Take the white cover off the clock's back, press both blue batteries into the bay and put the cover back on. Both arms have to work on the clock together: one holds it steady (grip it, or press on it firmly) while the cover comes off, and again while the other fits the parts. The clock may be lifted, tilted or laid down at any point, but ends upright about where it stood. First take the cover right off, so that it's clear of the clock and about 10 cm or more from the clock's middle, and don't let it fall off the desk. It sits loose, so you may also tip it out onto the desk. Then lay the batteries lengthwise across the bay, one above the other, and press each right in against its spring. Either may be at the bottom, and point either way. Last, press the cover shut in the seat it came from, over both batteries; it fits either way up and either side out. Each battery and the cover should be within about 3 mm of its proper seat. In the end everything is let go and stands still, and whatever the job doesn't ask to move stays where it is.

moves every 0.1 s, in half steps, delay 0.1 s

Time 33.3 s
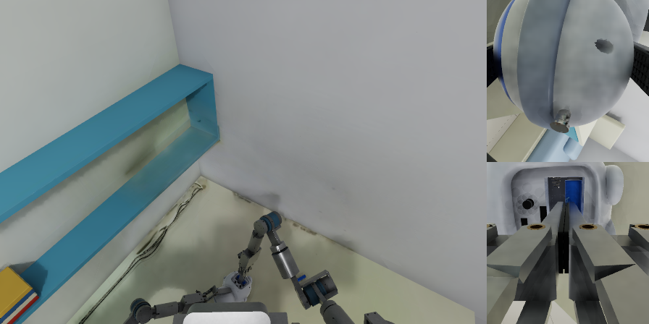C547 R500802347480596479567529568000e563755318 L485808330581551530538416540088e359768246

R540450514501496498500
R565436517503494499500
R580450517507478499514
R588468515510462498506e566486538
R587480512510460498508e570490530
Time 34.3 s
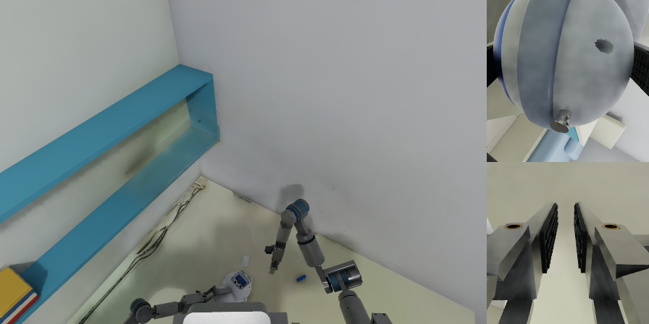C547 R541790354493599488514513598020e590751327 L485808330581551530538416540088e359768246

R586520505510460498517
R578522503510460498512
R571526504510460498515e584500482
R568532505510460498510e583500477
R566542504512460497513
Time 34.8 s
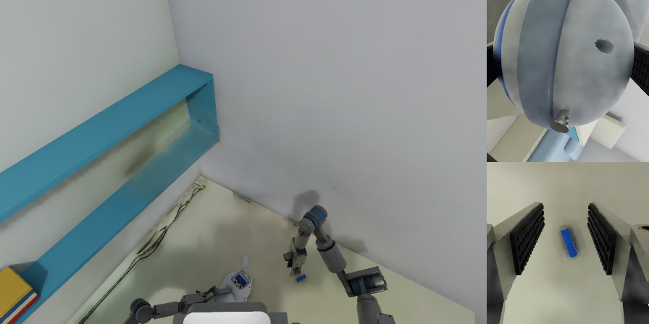C547 R562797355499600496473503596042e611753321 L485808330581551530538416540088e359768246

R564550501511462496509
R548558500505476498507
R530560501502492501500
R515544500
R504528500
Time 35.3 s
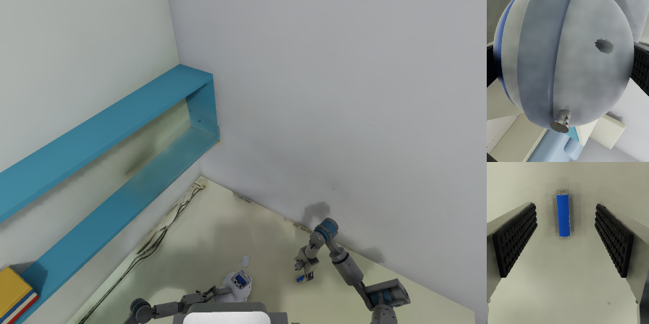C547 R570810355500600500459500591048e623755313 L485808330581551530538416540088e359768246

R501514498
hold
hold
hold
R507516503500496500488
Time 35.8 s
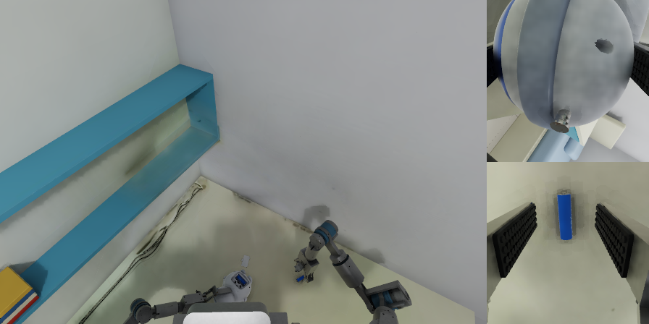C547 R570811355500600500459500591048e624756311 L485808330581551530538416540088e359768246

R517532506500492500488
R515532505500494500484
R510530502500496500492
R504526500500498500492
R501524498
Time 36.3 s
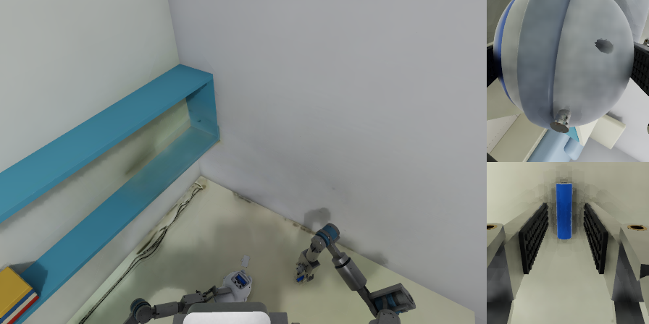C547 R573819356499600500454500589028e626757308 L485808330581551530538416540088e359768246

R500512500500500500472
R500502500500500500474
R500500500500500500487
R500500500500500500488
R500500500500500500488
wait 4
R500484500
R498468499
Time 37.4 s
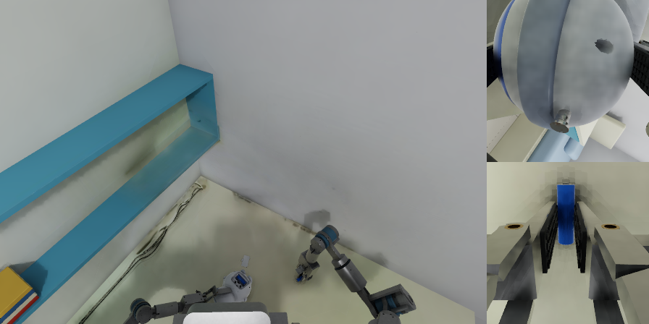C547 R573819356500600500454500589013e624756310 L485808330581551530538416540088e359768246

R480436500500506500490
R463412498498514499490
R444416498493526501490
R430428498490538502490
R427442497490540502490
